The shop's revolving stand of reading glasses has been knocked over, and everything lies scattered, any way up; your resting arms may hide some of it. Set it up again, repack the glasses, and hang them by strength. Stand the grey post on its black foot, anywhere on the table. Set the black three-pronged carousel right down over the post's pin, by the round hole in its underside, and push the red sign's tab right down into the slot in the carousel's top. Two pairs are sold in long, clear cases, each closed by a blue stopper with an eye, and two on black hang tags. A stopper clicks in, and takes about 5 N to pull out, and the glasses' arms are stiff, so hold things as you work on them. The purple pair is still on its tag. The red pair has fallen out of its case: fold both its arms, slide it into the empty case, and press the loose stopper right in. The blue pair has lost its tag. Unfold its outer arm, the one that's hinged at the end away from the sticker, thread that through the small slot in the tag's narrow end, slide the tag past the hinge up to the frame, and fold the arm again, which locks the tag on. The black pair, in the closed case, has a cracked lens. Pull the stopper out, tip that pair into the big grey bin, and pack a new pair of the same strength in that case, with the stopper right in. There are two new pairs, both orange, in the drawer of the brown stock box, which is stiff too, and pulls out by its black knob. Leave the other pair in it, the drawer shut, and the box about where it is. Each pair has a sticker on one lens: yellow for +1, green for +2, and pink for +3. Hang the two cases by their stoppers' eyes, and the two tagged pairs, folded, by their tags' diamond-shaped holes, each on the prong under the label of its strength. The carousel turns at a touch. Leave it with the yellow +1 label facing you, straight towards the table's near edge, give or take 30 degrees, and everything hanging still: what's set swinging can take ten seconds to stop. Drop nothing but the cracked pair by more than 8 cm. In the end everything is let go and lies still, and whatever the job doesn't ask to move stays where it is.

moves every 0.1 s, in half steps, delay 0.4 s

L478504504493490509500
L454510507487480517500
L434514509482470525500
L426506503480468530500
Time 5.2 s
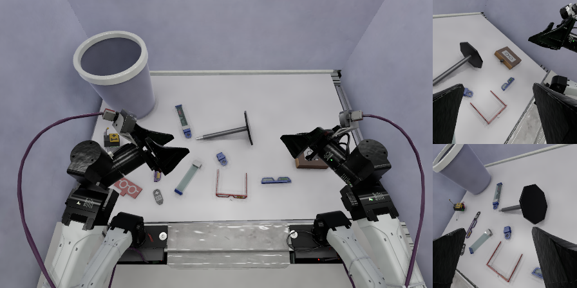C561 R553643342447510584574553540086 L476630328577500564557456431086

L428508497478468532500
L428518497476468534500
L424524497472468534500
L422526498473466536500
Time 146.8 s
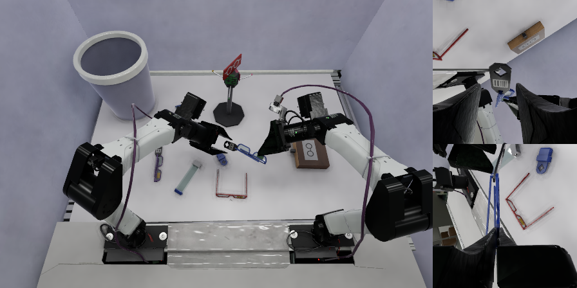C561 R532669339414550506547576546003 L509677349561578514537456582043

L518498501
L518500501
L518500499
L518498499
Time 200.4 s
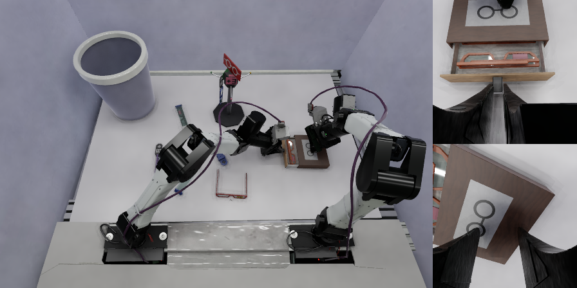C561 R597703362486594530591500542049 L564706361594535499499502400012

R502520498 L470500496496502506490
R502520498 L466500494496502506490
R502520500 L464500495496502506490
R502520498 L464500497496502506490
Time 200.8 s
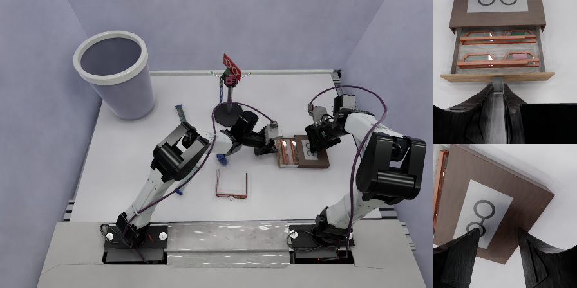C561 R597703362486594530591500542049 L560706361594535499499502400012

R502520498 L468500496496502506490
R502520500 L474500496496502506490
R502520498 L478500496496502506490
R502520498 L482500495496502506490
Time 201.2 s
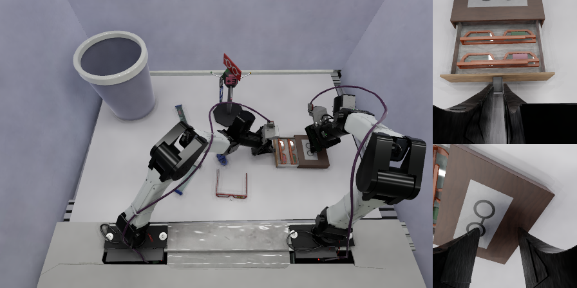C561 R597703362486594530591500542049 L557706361594535499499502400012

R502520500 L484500495497502508490
R502520500 L486500495496502506490
R502520498 L490500495496500506490
R502520498 L494500494
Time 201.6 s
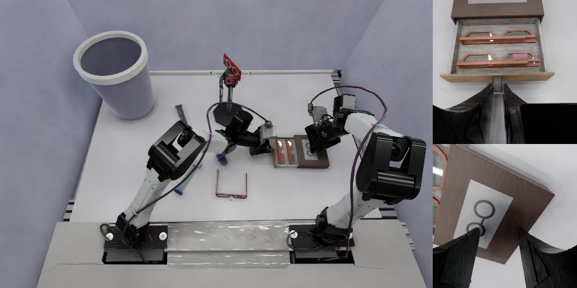C561 R597703362486594530591500542049 L555706361594535499498502400012

R502520498 L498500494
R502520498 L500500496
R502520498 L502500496
R502520498 L504500496
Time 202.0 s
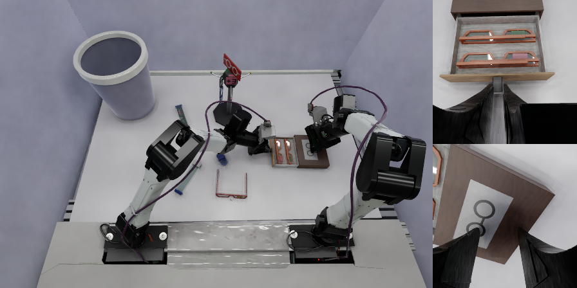C561 R597703362486594530591500542049 L553706361593537499498502400012

R502520500 L504498496
R502520498 L504498498
R502520498
R502520498
R502520498 L498484502498500500523
R502520498 L496470500498500500523
R502498498 L494454500500500500522
R502476498 L502434506506500494500
R502466498 L509436509507500491500
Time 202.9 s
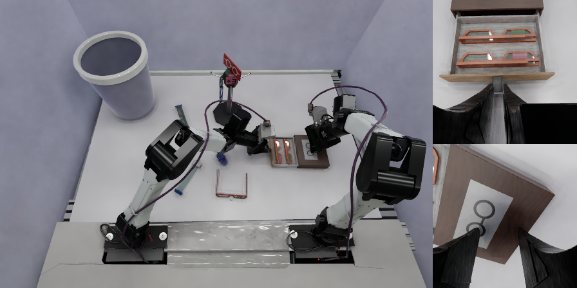C561 R597703362486594530591500542049 L553706361592538499498501400012

R500460500 L511450513509500489500
R502456502 L511468513507500491500
R503452510506500498500 L513478513507500491500
R503450512508500497500 L513478513507500491500
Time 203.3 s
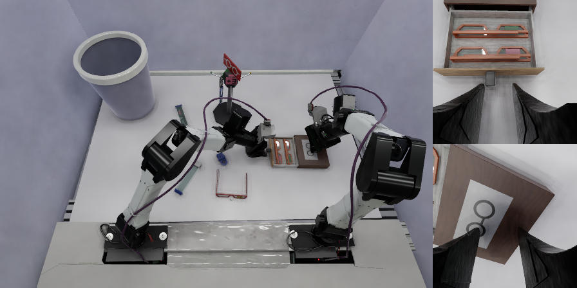C561 R597703362486595529591500542049 L551703359591542497498497400034

R503448512508500497500 L513476515509500489500
R505446514510500495500 L513476515509500489500
R505450514510500495500 L513476515509500491500
R505458512510500495500 L511480513508500493500
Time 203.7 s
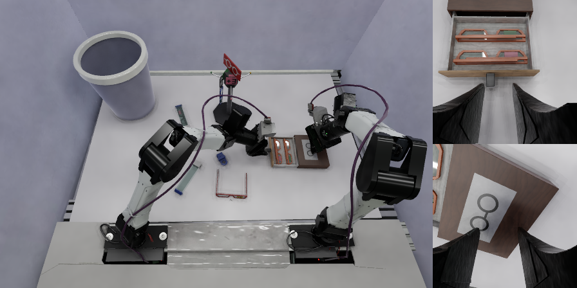C561 R597702360485595526591503542049 L550701359591542497498496400034

R505462512508500497500 L509486509506500496500
R505464514510500497500 L507488510
R505464514510500495500 L507490508
R505466516510500495500 L504492506
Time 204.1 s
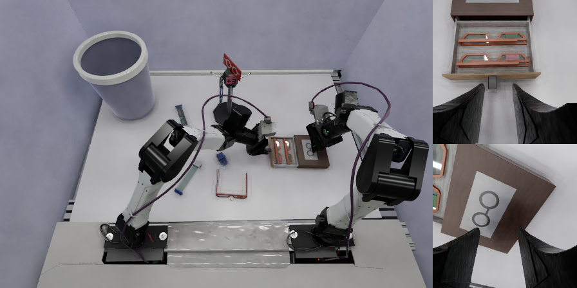C561 R597699360485595526591503542049 L551700360592540497498499400034

R503468514510500497500 L502494506
R503478510506500498500
R502492502
L498504500
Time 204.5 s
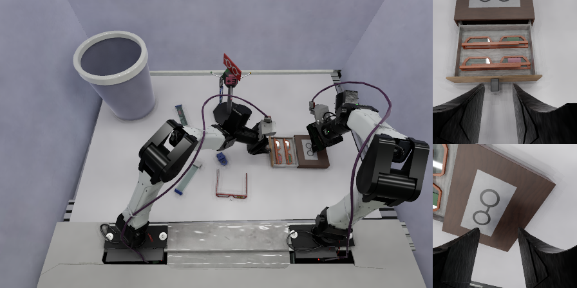C561 R597698360486595527591502542049 L552698360592539498498500400034

R502506498 L498504500
R500506498 L498504500
R500506500 L498504500
R500506500 L498504500
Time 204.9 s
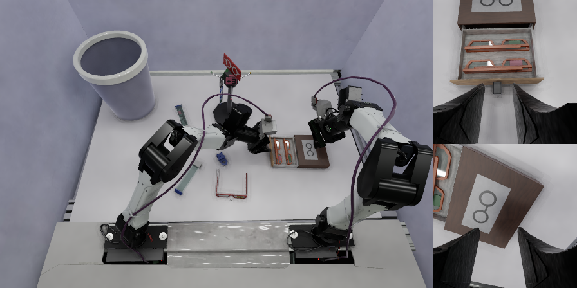C561 R597694362486594530591500542049 L552698361592538498498501400034

R500506500 L498506498
R500506500 L498506498
R500506500 L498506498
R500504500 L498506498
R500504500 L498504498
R500504500 L470500496494488502520
R500504500 L440492496490476507520
L421490494488470507515
L412476498490462507500
L412466504492460507500
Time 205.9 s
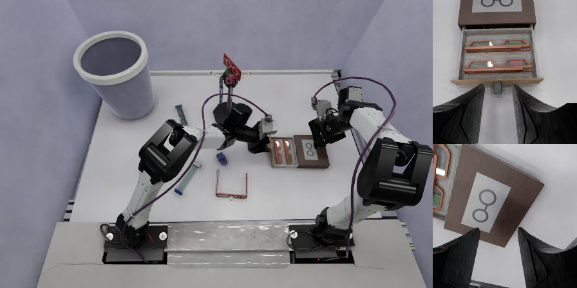C561 R598694362487595530591500542049 L552698361592538498498501400037

L418476502490460507500
L414482502488458507500
L408490499487456509500
L410500497487460511500
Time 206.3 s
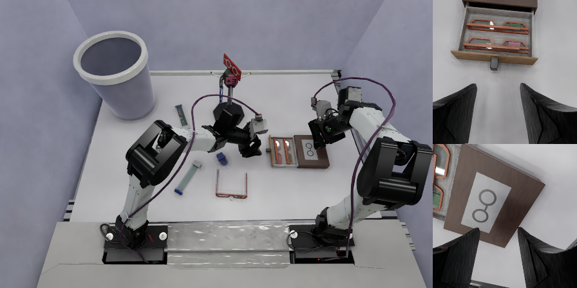C561 R598695362487595529591500542049 L541696359590542506509495401054

L406498497485458511500
L403498495483456513500
L405506491483458513500
L401508487481458513500
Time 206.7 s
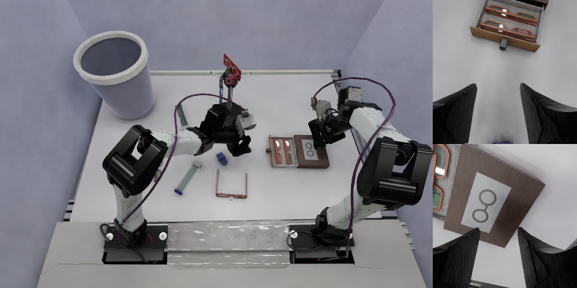C561 R598695362487595529591500542049 L529691360587545520526492404054

L399512487479458514500
L401518485479460516500
L397518487479458516500
L395518486477456516500
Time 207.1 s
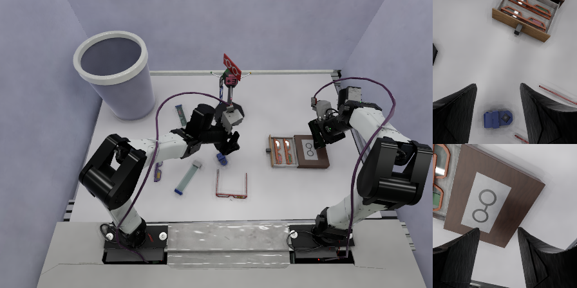C561 R598695362487595529591500542049 L516686360580548535545489411054

L403522483477458516500
L399528493475456516500
L400534501475452518500
L416540502477460516500
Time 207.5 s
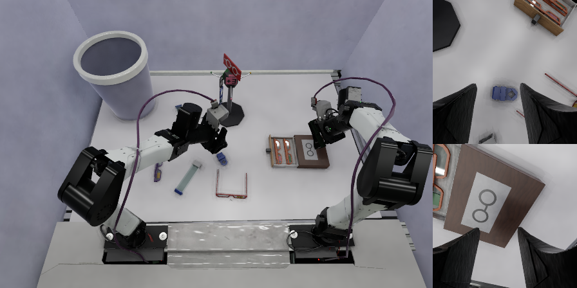C561 R598695362487595529591500542049 L504683360573553544558486420054

L423542512475456516500
L431538523477454516500
L433536545477446516500
L437534565477442518500
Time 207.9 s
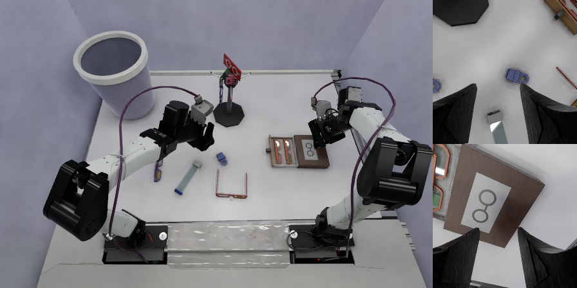C561 R598695362487595529591500542049 L491681362561559553573483434054

L441546578477440518500
L441556578475440518500
L454550551479454516500
L454546553481454515500
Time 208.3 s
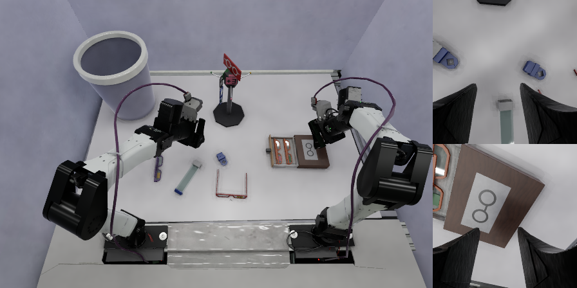C561 R598695362487595530591500542049 L481684367544568559587483454054

L454544557481450515500
L461538549485460513500
L456546555483454515500
L450552552479452518500
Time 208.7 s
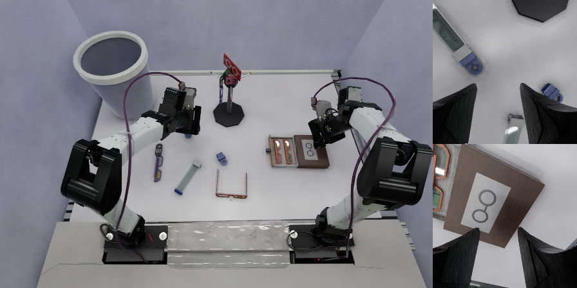C561 R598695362487595530591500542049 L475689377528575560596484476054

L459542545483460515500
L455546545483458515500
L452548532481460515500
L457544537481460515500
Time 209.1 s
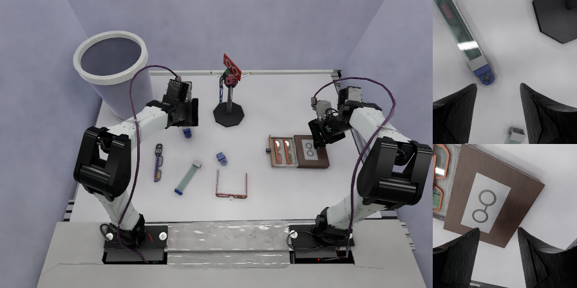C561 R598695362487595530591500542049 L472691387514580559599487494054

L464540527485468513500
L465542515485470515500
L466540506485474515500
L469536512487474515500
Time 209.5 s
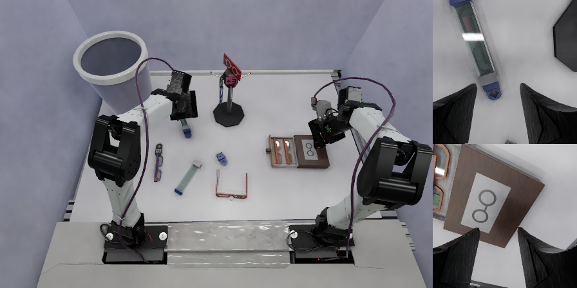C561 R598695362487595530591500542049 L468693396503583556599490511054

L469538512487476513500
L469540508487478513500
L468538506487480513500
L470538506489482513500
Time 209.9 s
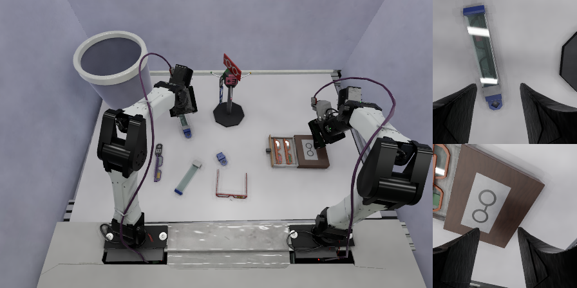C561 R598695362487595530591500542049 L466695399496585553598492520054

L472536506489482513500
L474536500491484513500
L476534498491486513500
L477532492491490513500
